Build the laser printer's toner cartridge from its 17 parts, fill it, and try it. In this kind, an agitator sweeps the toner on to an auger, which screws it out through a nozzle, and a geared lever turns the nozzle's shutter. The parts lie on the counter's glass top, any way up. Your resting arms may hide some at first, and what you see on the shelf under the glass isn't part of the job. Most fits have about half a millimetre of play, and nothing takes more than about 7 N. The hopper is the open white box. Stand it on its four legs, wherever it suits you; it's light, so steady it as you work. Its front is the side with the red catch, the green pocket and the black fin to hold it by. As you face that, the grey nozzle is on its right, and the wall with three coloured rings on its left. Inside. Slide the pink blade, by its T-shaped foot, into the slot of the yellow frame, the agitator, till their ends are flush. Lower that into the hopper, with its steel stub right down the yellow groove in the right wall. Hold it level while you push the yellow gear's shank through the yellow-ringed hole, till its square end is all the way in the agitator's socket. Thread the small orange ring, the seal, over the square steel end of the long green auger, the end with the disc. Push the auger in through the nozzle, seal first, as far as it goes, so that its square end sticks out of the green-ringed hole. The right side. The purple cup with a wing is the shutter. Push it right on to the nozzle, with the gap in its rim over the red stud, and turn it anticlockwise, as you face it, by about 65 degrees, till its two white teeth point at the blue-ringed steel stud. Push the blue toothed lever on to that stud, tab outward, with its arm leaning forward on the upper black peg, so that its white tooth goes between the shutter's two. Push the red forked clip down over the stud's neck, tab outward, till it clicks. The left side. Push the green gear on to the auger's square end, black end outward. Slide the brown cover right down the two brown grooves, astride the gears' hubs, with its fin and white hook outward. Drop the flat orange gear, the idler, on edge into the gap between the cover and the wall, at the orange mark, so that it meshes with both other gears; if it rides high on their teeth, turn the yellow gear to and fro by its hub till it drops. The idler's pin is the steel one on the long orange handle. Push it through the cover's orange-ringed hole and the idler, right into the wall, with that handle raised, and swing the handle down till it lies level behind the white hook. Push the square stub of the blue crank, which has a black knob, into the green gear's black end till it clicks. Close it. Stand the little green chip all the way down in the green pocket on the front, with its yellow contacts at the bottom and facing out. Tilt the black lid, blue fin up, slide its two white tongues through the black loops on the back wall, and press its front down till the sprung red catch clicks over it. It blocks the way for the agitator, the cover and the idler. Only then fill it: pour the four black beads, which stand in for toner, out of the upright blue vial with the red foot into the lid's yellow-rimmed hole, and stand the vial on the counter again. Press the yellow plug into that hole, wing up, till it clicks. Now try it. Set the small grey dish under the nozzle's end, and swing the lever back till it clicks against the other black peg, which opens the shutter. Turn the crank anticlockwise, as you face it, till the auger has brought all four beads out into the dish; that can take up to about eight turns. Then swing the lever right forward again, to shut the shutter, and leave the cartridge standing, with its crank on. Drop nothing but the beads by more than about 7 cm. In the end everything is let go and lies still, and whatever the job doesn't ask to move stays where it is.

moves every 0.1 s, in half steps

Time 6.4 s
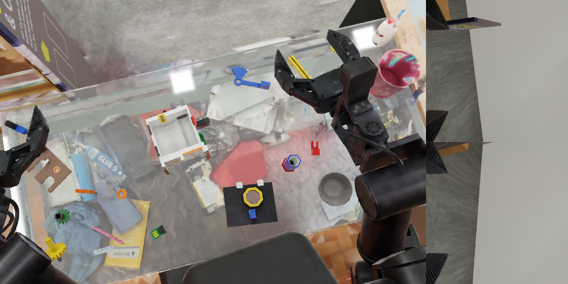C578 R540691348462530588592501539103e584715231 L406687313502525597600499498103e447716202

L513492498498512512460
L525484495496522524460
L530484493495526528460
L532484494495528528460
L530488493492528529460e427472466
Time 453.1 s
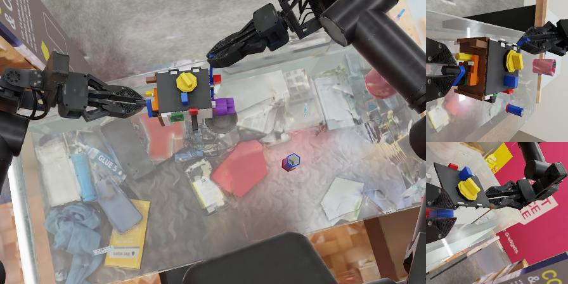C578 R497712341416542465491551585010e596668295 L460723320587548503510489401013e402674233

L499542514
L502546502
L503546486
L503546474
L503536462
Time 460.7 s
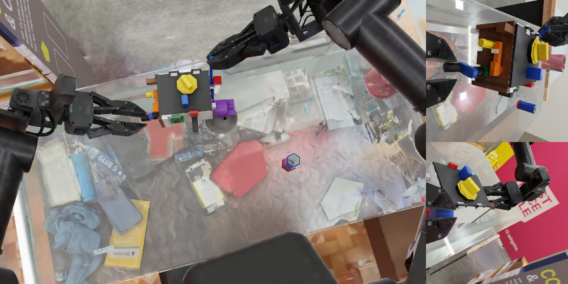C578 R497712340416544467492549587010e598668294 L459732313588548503510488401025e403681227

L469440504502492509500
L504414509504486513500
L532398504507488516500
L540398504507488518500
L558410505509496508500
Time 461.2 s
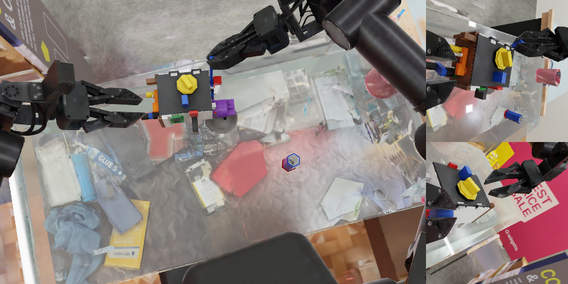C578 R497712340416544467492549587010e598668294 L463712315581557514522493403028e396672222

L574422508512504500500e507502518
L562458508509508496500e516520521
L544482504508510491500
L526502501503510493500
L520502500501508494500
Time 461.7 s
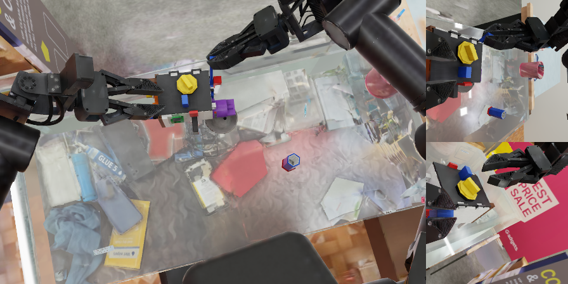C578 R497712340416544467492549587010e598668294 L474704317584553513516499401028e398674226

L518502499501506496500
L515500499503504496500
L515500499501504496500
L514502501501506496500
L514500501501506496500
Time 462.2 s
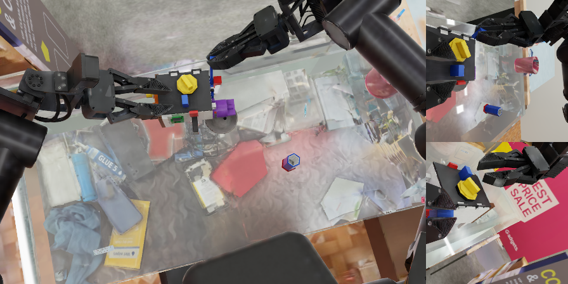C578 R497712340416544467492549587010e598668294 L478704317586550510512500401028e400676228

L508500500
hold
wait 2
L512506500
L520510502
L522510502
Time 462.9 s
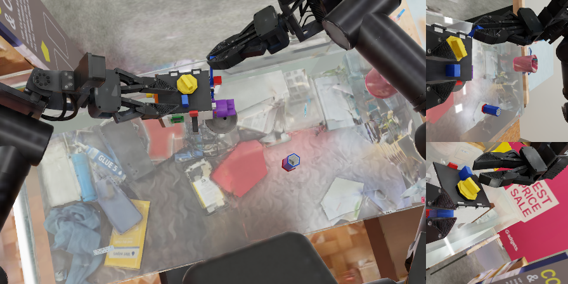C578 R497712340416544467492549587010e598668294 L481705318587549509511500401028e401677229

L518508501
L510506500
L508506500
L510508502
L514510501
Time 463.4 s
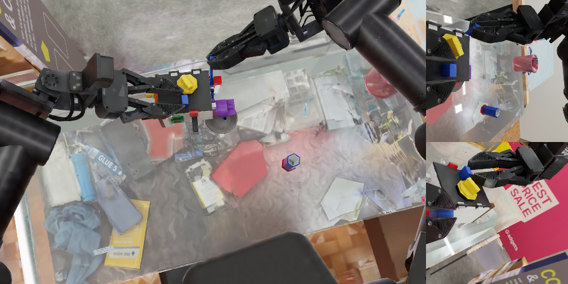C578 R497712340416544467492549587010e598668294 L484707318587549509511500401028e402678230

L514510501
L510508500
L504504501
hold
hold
hold
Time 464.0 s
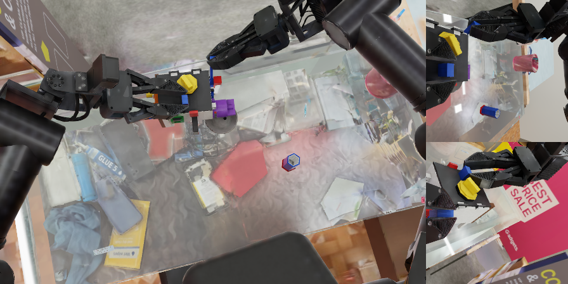C578 R497712340416544467492549587010e598668294 L485707318587549509511500401028e403679230

L500502500502500502472
L500502500502500502472
L500500500500500500481
L500500500500500500481
L500500500500500500481
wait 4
R501496492518500501491
R501492484534500502491
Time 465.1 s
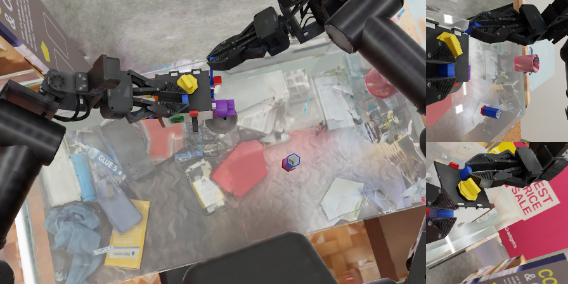C578 R497712339416546471491541591010e602668292 L485708318586550509511500401020e403679230

R502492478540500506491
R502494478540500506491
R502496478538500505491
R503498476538500505491
R503500476538500505491
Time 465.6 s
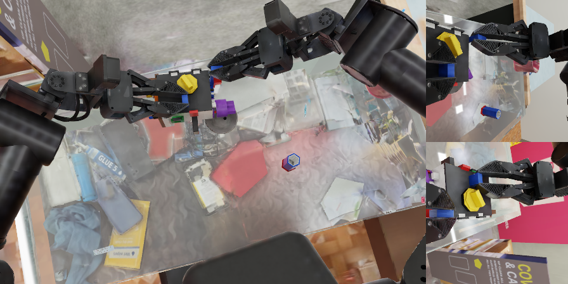C578 R497711335414550489491506599010e615669284 L485708318586550510511500401020e403679230

R503500476538498503491
R503502476538498503491
R503504476538500505491
R503502484522500504491
R503504486518500503491
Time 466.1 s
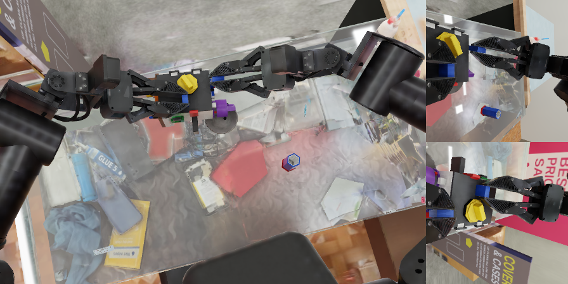C578 R498711330412548503491477597010e623668277 L485708318586550510511500401020e403679230

R501504486524500503491e516508479
R501504484524500503491
R501504486522500504491
R501506486524500504491
R501506484524500503491
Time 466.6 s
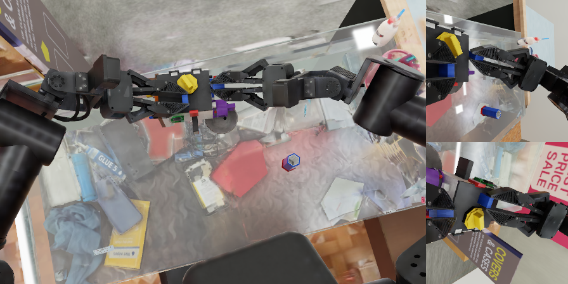C578 R498712327411544514492455589010e627668272 L485708318586550510511500401020e403679230

R500504490514500501491
R499502494
R499502496
R499502496
R499502496
R499502496
R499502496
R499502496
R499502496
R499502496
R499502496
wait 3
R498502498498500500519 L500500500500500500514
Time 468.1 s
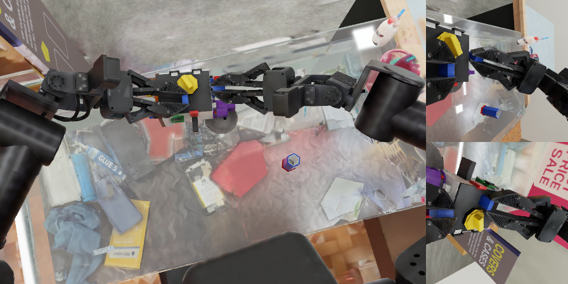C578 R499712327411543516492451587011e628668271 L485708318586550509511500401020e403679230

R498502498498500500519 L500500500500500500510
R498502498500500502516 L500500500500500500508
R500498502500500502507
R501496506
R500494508
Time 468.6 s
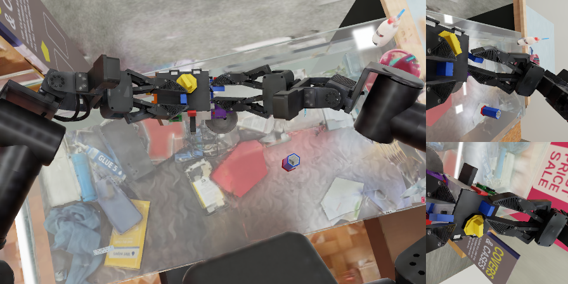C578 R498713325411543514491452587028e628668271 L485708318586550510511500401028e403679230

R500494510
R500494508
R500494508
R500494510
R500494510
R500494508
R500494508
R500494508
R500494508
R500494508
R500494508
R500494508
R499496506
hold
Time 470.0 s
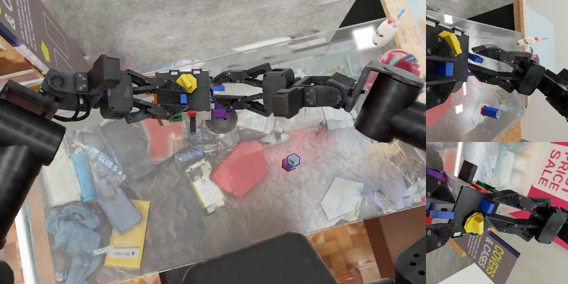C578 R498712326411543515492452587028e628668271 L485708318586550510511500401028e402678230

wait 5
R523490496 L480488496
R544480492 L460476494
R554476492 L444462495
R555476490 L440456493
R536484493 L458470496
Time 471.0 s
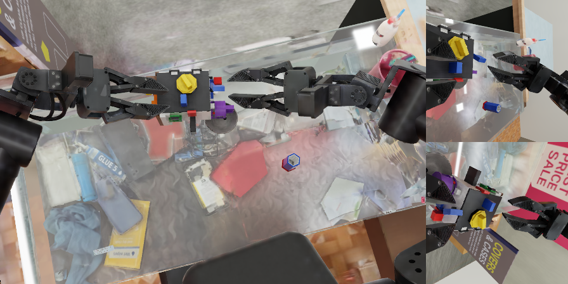C578 R508707325411543515492452587028e634659266 L475701316586550509511500401028e399674227

R544474502 L454466493
R558454505 L443452487
R573444514 L427440490
R574444516 L429442490
R545468511 L456464496e492490488
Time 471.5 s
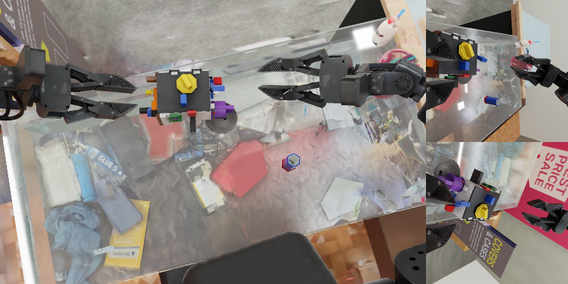C578 R523695327411543515492452587028e640648260 L461690314586550509511500401028e395669223

R517492507 L484486499e501502496
hold
hold
hold
hold
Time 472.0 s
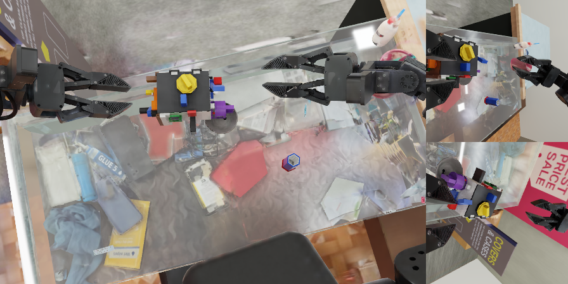C578 R524695327411543515492452587028e640647259 L460689314586550510511500401028e395669223

hold
hold
hold
hold
hold
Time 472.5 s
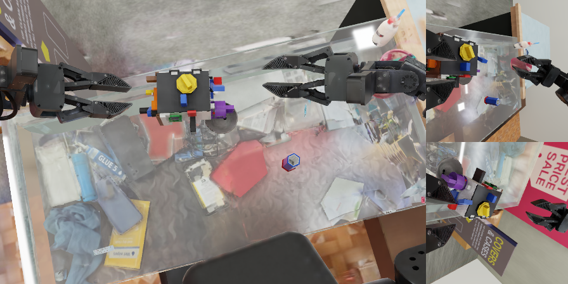C578 R524695327411543515492452587028e640647259 L460689313586550510511500401028e395669223

hold
hold
hold
hold
hold
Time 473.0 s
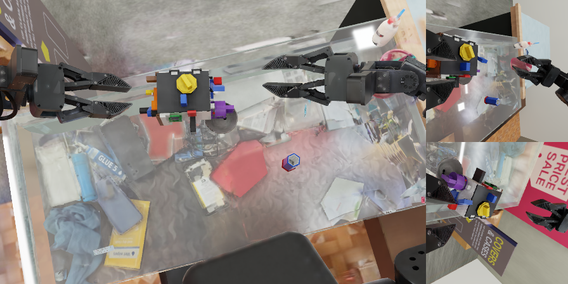C578 R524695327411543515492452587028e640647259 L460689313586550510511500401028e395669223

done
